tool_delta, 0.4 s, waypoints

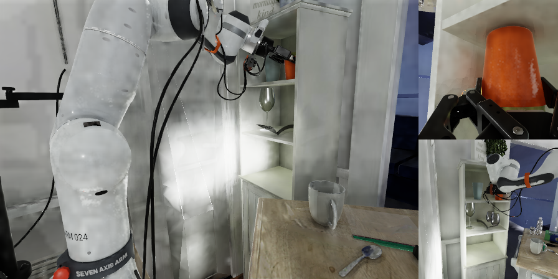R 354 -111 907, 86 50 -10, 12 0 99, 75. Camera 388, -1 20 98, 100 5 0

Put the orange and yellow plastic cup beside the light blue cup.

R500503502500500500459
